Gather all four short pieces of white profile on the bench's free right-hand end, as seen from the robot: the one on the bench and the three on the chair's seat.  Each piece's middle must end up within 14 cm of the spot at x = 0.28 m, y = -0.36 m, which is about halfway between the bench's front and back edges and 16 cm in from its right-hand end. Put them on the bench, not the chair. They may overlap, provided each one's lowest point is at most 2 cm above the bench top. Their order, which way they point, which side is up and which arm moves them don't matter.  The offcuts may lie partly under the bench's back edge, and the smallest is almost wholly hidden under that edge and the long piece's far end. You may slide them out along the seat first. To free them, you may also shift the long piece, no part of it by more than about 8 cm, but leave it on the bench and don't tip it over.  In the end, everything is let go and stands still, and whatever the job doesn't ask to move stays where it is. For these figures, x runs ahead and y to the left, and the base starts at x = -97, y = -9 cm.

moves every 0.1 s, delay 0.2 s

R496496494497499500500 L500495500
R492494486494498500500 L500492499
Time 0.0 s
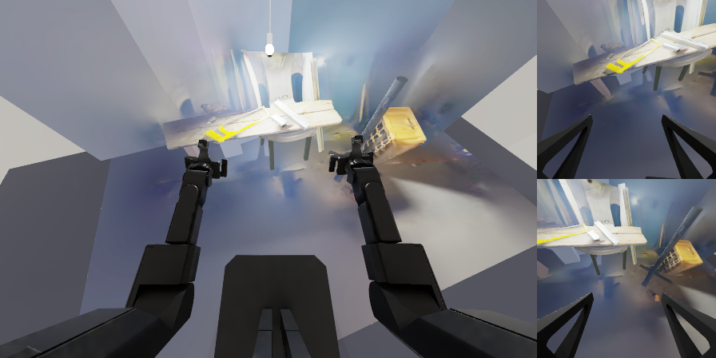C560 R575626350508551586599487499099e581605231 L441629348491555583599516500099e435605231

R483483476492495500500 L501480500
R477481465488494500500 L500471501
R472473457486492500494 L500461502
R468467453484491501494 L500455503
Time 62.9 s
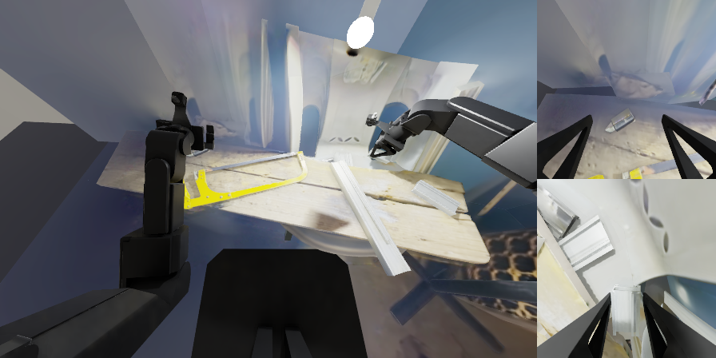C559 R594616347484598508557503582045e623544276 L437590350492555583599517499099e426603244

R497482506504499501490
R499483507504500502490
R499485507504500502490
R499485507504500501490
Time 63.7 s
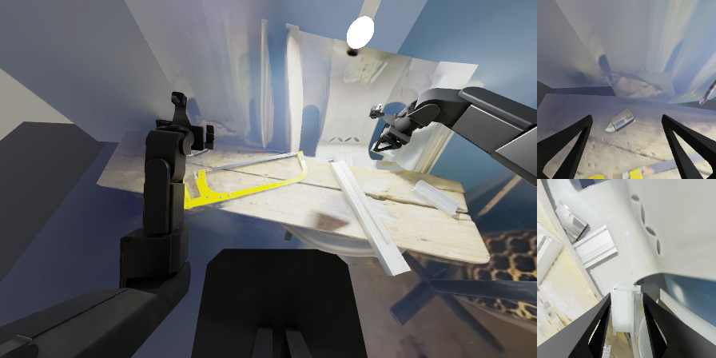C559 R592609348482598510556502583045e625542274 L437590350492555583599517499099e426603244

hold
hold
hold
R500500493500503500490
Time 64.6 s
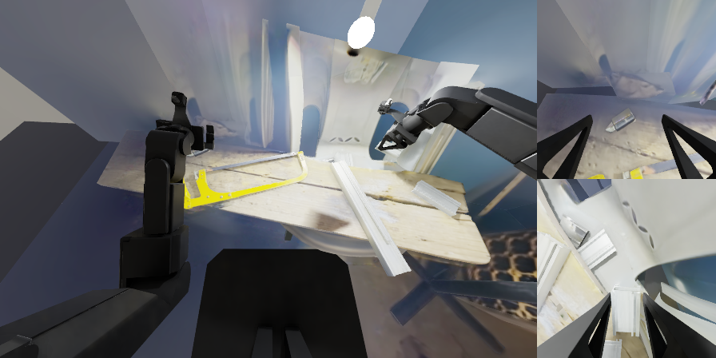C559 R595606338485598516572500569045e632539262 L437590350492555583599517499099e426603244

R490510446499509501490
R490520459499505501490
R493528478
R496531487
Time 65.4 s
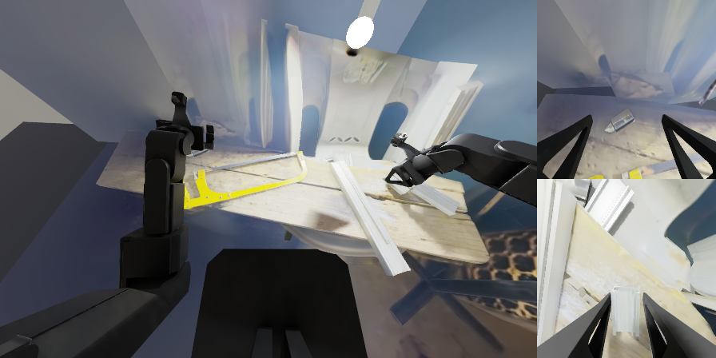C559 R595614317488597520584499554045e639536246 L437590350492555583599517499099e426603244

R499511495498500500520
R499511495498500500520
R499511495497500500518
R498509496
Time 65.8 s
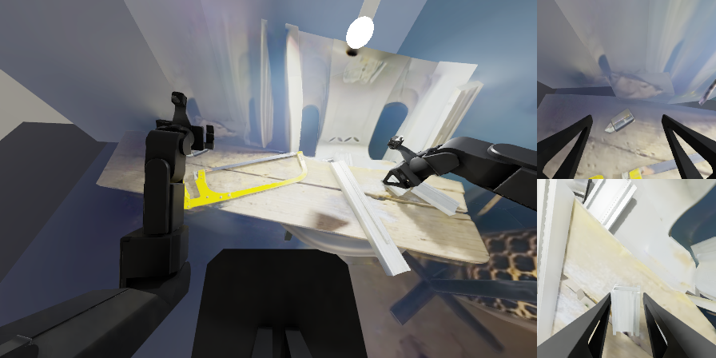C559 R595616316488597520584499554060e639538246 L437590350492555583599517499099e426603244

R498506498
R500503498
R501502499
hold
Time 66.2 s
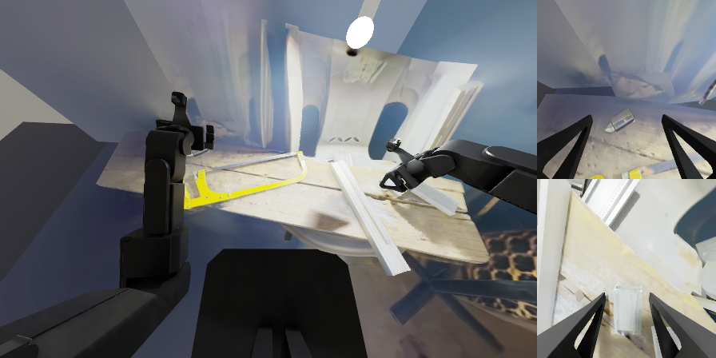C559 R594618316488598518584500554063e638538247 L437590350492555583599517499099e426603244

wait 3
R499494500
R500486500
R498472504502501500500
R496460509503502500500
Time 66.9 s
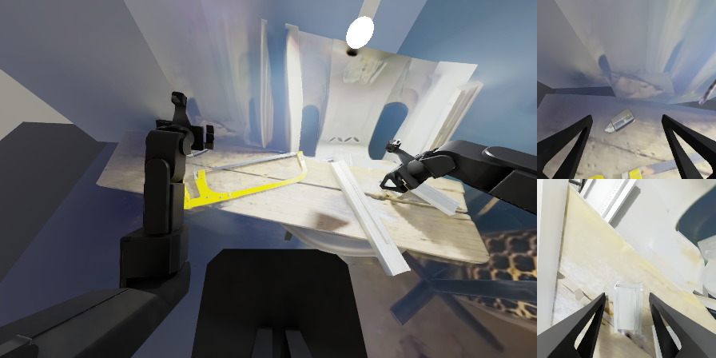C559 R594618315488598516584501554063e638538247 L437590350492555583599517499099e426603244

R486464526505511500500
R477477539506519500500
R455489550507524503506
R445493558507529504506
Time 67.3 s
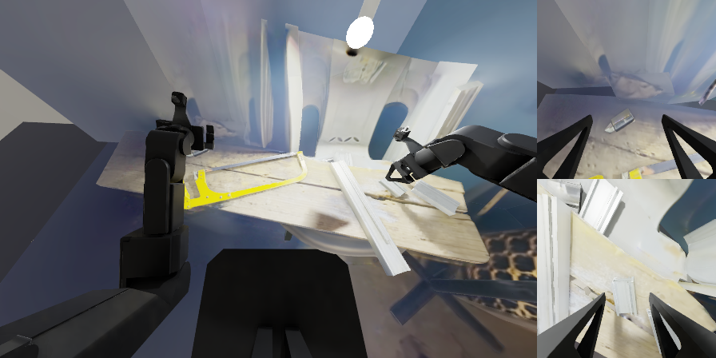C559 R594609319494598517592499540063e637538249 L437590350492555583599517499099e426603244

R447494557507527504506
R458498554506524502500
R473509539503515501500
R481517529501507501500
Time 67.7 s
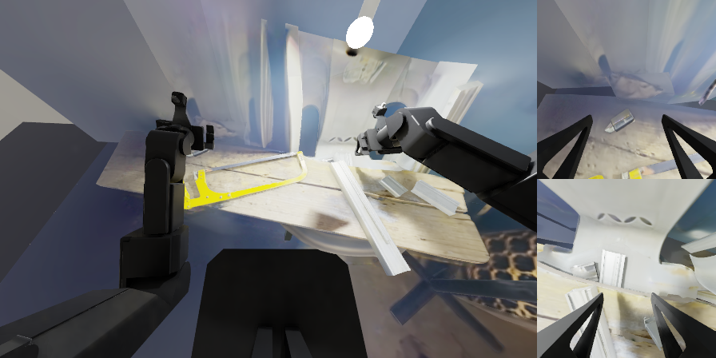C559 R575607342502596528600500496070e622555269 L437590350492555583599517499099e426603244

R494516517500504499500e486501516
R500510513e494495512
R501500508
R500497505
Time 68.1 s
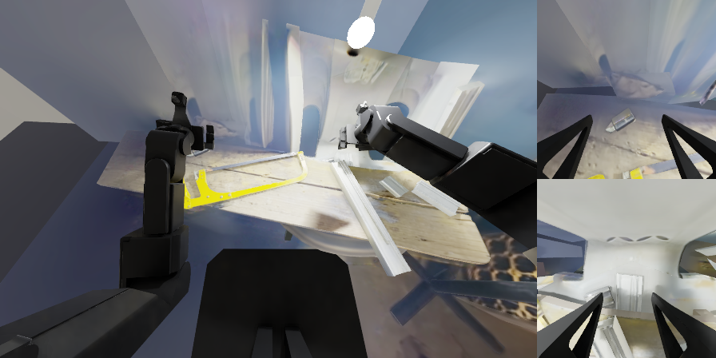C559 R569614349503596527599500490070e614559278 L437590350492555583599517499099e426603244

R499497503
R498497503
R498497504
R499497503
R499498502
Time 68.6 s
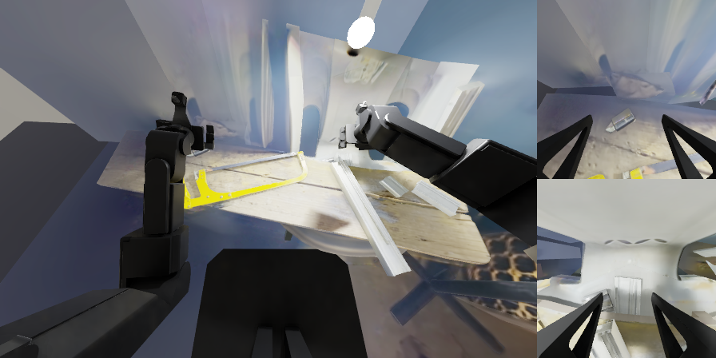C559 R569614350504596528599499489070e614558279 L437590350492555583599517499099e426603244

hold
hold
R501508500
R501516499
R501525497
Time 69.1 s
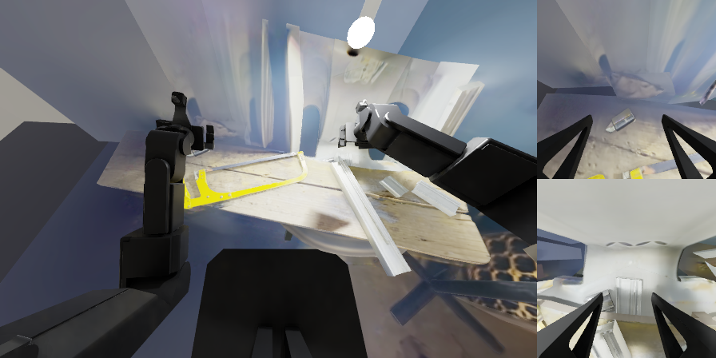C559 R569613351503596529599500489070e613559279 L437590350492555583599517499099e426603244

R500532494
R501532494
R502528495
R502523496
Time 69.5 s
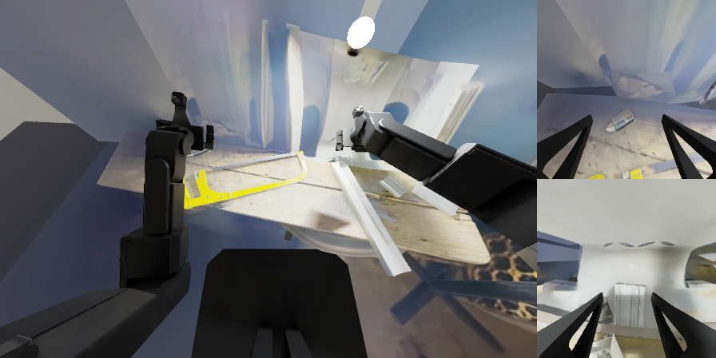C559 R569620352504595530599500490070e612561279 L437590350492555583599517499099e426603244

R502520496
R501513496
R501508496
R501505497
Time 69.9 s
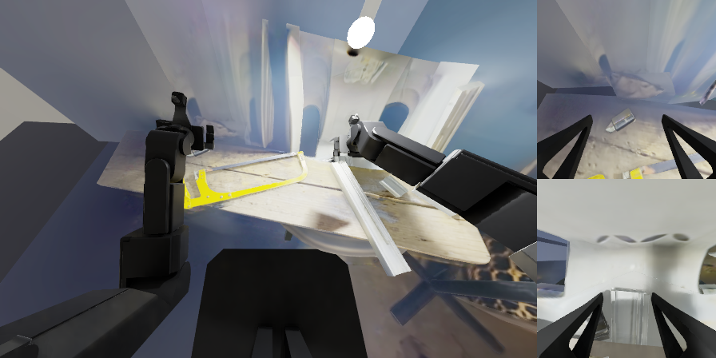C559 R569627351504596529599499490070e610564278 L437590350492555583599517499099e426603244

R501505497
R501504497499501501460
R500504497499500501460
R500503499500500500460
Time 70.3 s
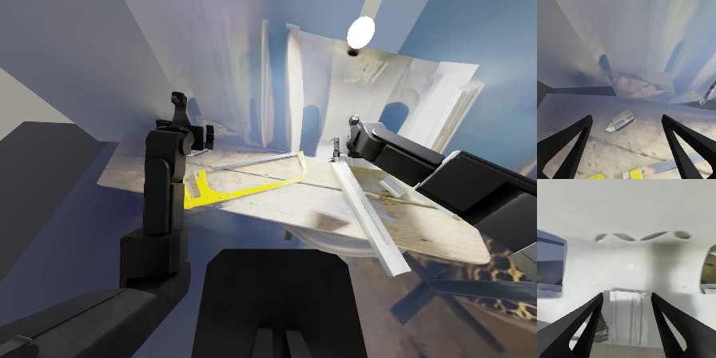C559 R570627351504596529599499489063e610564278 L437590350492555583599517499099e426603244

R501503499500500500460
R500502499500500500460
R501502499499500500460
R501502499499496500490
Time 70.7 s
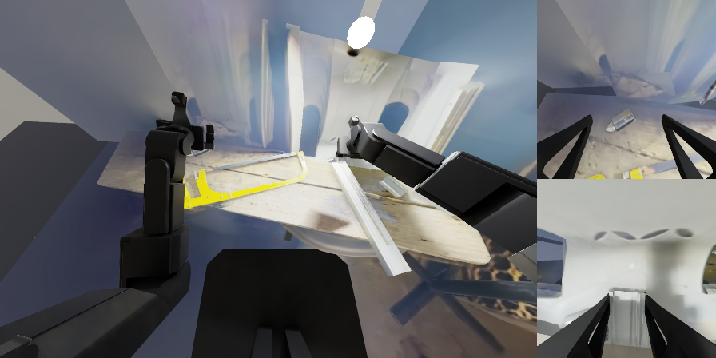C559 R569628351503596528599500489046e610565277 L437590350492555583599517499099e426603244

R503501501500492500490
R508500502500485499490
R513500502500479499490
R520501503499475498490
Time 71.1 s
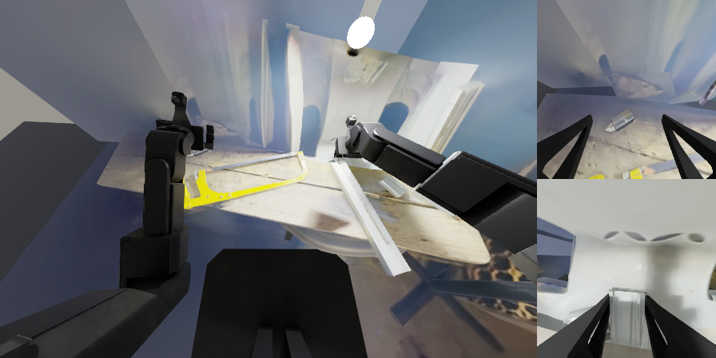C559 R567628351498596529600502500046e611564277 L437590350492555583599517499099e426603244

R523501505500473497490
R525501507500474496490
R525502506500474496490
R526501508500475496490
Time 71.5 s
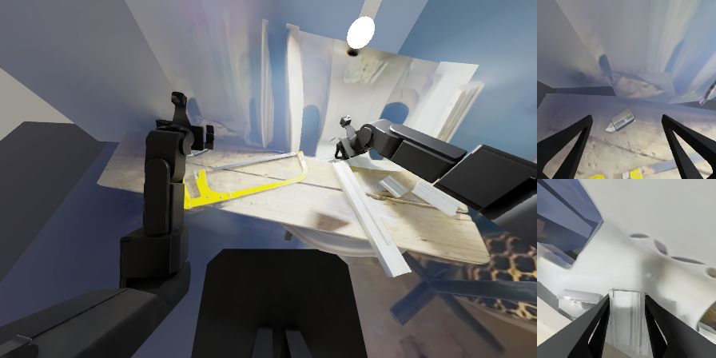C559 R568627352485595526591503542046e615558277 L437590350492555583599517499099e426603244

R527501508500475496490
R525501508500480496490e497489510
R523501508500485496490e495493510
R513500507500490499490
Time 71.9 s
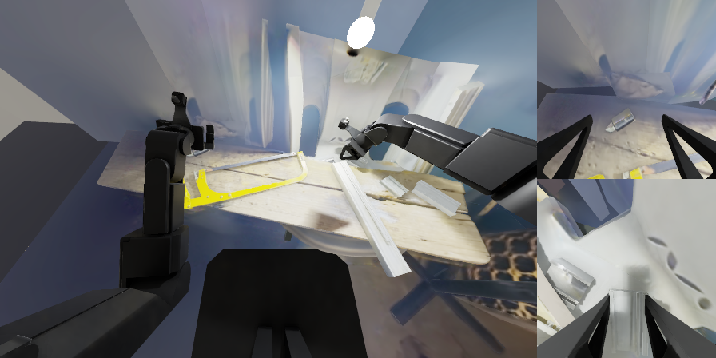C559 R572628352476595518566502575046e616551281 L437590350492555583599517499099e426603244

R508500507500493498490
R505500504500496498490
R504500503
R503493502
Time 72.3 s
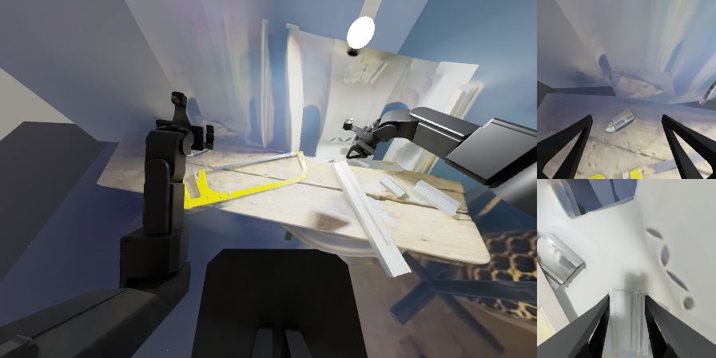C559 R577628354475596515554501584045e615549283 L437590350492555583599517499099e426603244

R503486502
R502470503
R500454505
R503450507504499499490
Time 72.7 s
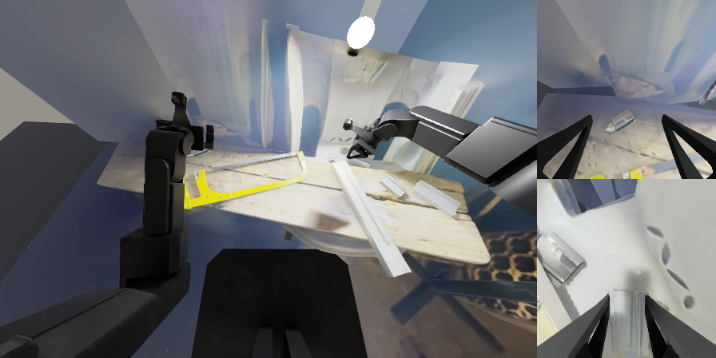C559 R576626353475596512554503584045e615548283 L437590350492555583599517499099e426603244

R503454507504499500490
R500467504503499500490
R501476504503499500490
R502484503
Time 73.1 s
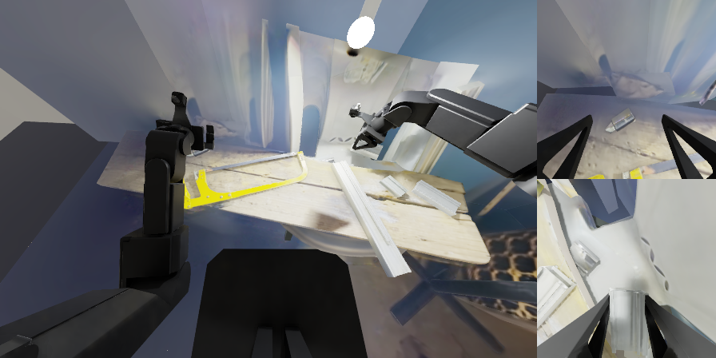C559 R577613353476596512554503584045e619543282 L437590350492555583599517499099e426603244

R503488504
R504489504
R503490504
R503490504
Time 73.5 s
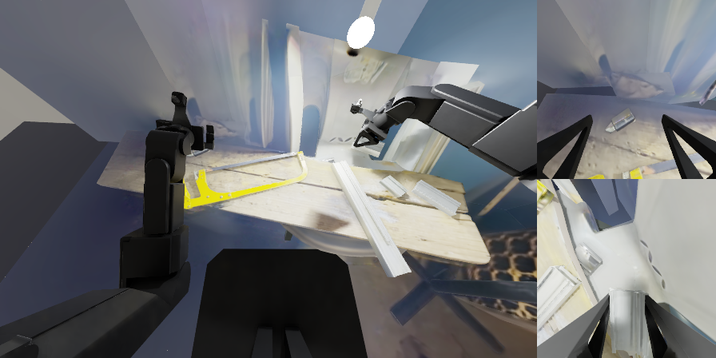C559 R576610353475596513554503584045e620542281 L437590350492555583599517499099e426603244

R503490504
R503492503
R501497501
hold
hold
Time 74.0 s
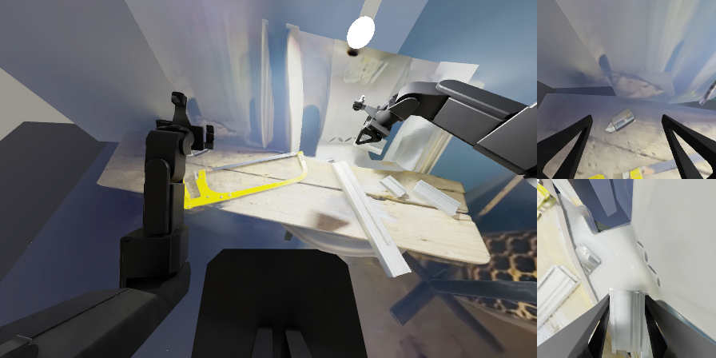C559 R577608354476596514554501584045e621541280 L437590350492555583599517499099e426603244

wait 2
R504500492500502500490
R509500484500503500490
R517502466500505500490
R521508452499507499490
R524508436498507499490
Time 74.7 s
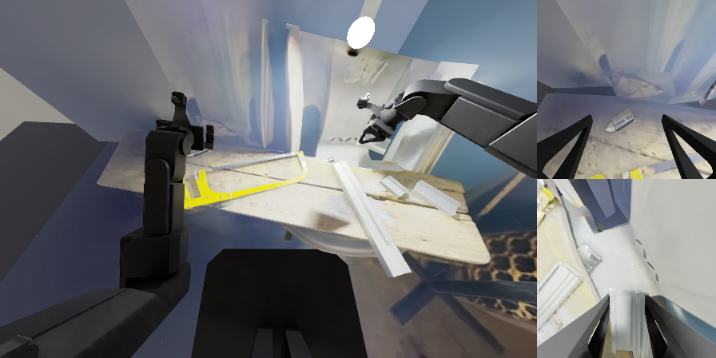C559 R581605350476596518559499581045e626539274 L437590350492555583599517499099e426603244

R525503431499508501490
R526502428499508501490
R527502427498509500490
R525503428498509500490
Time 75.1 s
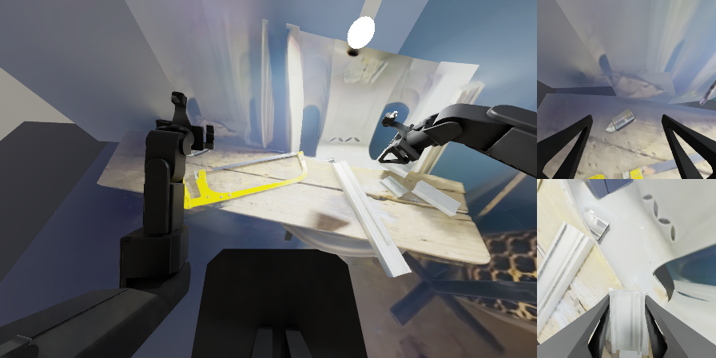C559 R592606329479596521569499573045e636533256 L437590350492555583599517499099e426603244

R525503428498509500490
R525505431496508499490
R523508434495508499490
R514518452496506500490
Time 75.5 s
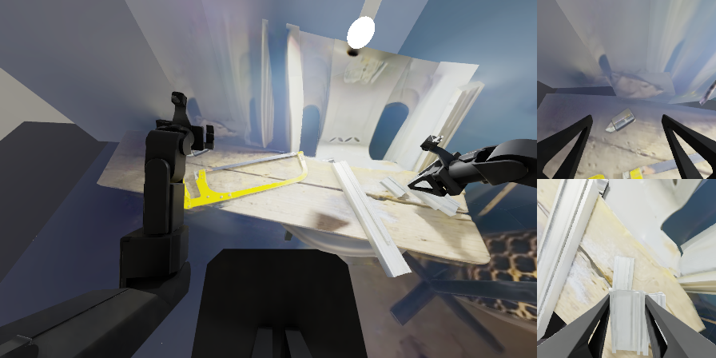C559 R605604301483595526581498559045e643516234 L437590350492555583599517499099e426603244

R509527463496503500490
R502533480497501500490
R502534486496500500490
R499529495
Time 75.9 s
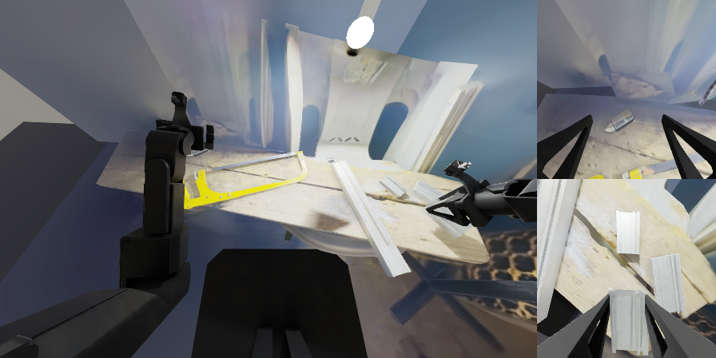C559 R610610288485596525584499554045e643508230 L437590350492555583599517499099e426603244

R501526495
R502518494
R502513494
R501510494498500499520
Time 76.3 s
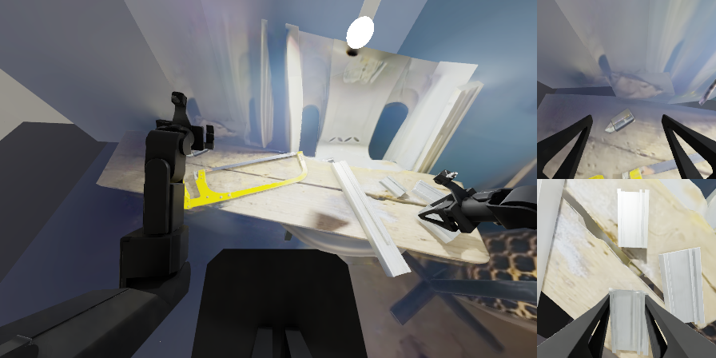C559 R609616288484595525584500554045e643511232 L437590350492555583599517499099e426603244

R501510495498500499520
R500510494498500500518
R499510494
R500508495
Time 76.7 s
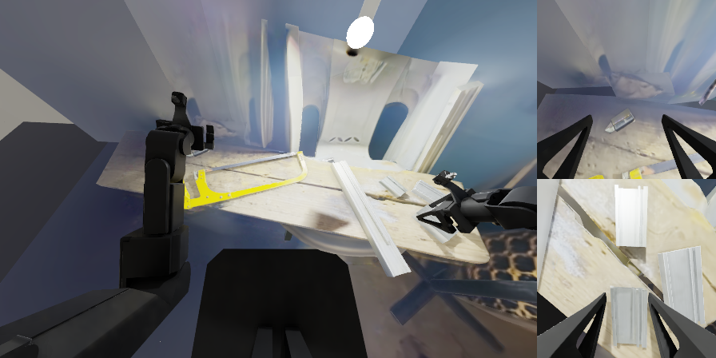C559 R610616288484595525584500554063e643512232 L437590350492555583599517499099e426603244

R500505498
R501503499
R501502499
hold
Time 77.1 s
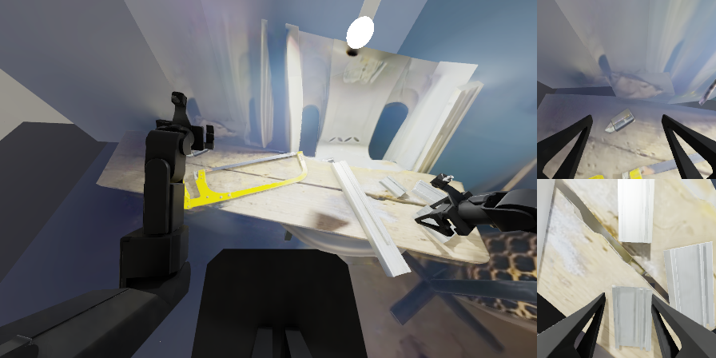C559 R610618287484596524584501554063e643512232 L437590350492555583599517499099e426603244

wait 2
R500493500
R500485500
R497471505500499500500
R494459509501497500500
R480465531501491500490
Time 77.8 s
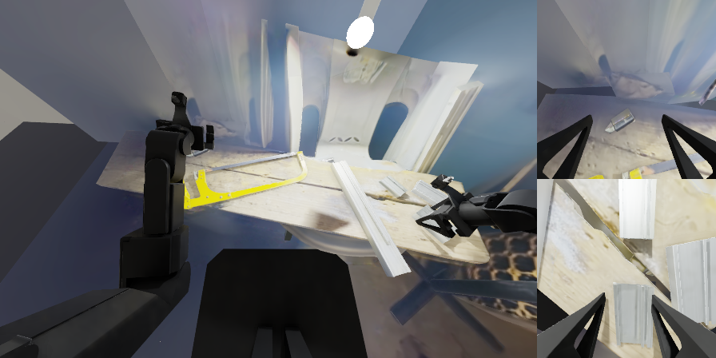C559 R610616284485597519584503554063e643512232 L437590350492555583599517499099e426603244

R466480541498485499490
R448492559498480502480
R445495565497477502487
R449494571497478501480
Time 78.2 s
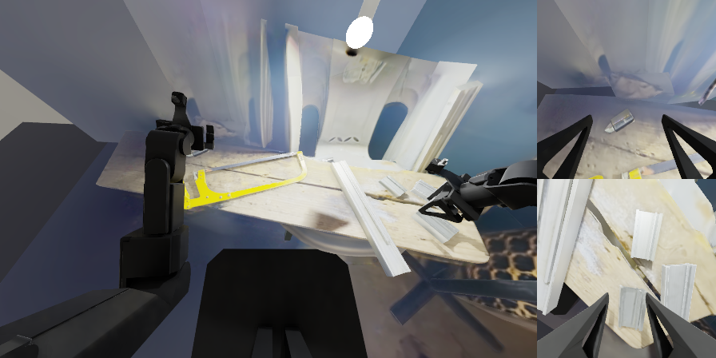C559 R602608293485598510574505567050e642515235 L437590350492555583599517499099e426603244

R451493570497480500487
R450494569496480500480
R451495565494479499487
R455499561494482499486
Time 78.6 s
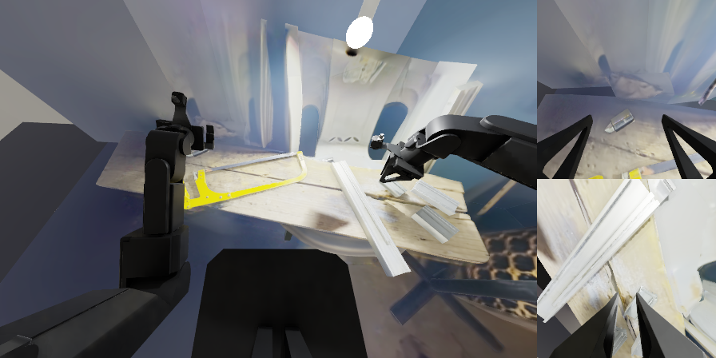C559 R578607319485599493542513590020e630538264 L437590350492555583599517499099e426603244

R459500557494485499494
R472508544496492499493e451489553
R481516536499498499500e460488539
R498514521500500496500
